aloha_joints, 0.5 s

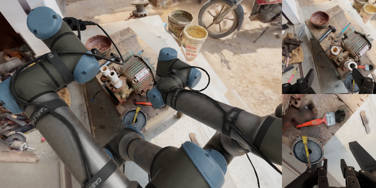R joints -47 -82 -125 -71 104 58, 303 -27 153, -25 7 -97, -27 -96 0, 34. L joints -45 -54 -111 -85 72 40, 375 285 420, 47 0 -88, 2 -100 1, 88. Camera -112 49 933, 53 1 -85, 1 -100 -1
[-0.788, -0.945, -1.937, -1.479, 1.256, 0.700, 1.00, -0.812, -1.430, -2.178, -1.245, 1.822, 1.015, 0.38]

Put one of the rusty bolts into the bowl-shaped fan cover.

[-0.807, -0.983, -1.926, -1.460, 1.271, 0.695, 1.00, -0.886, -1.380, -2.149, -1.340, 1.810, 0.939, 0.39]
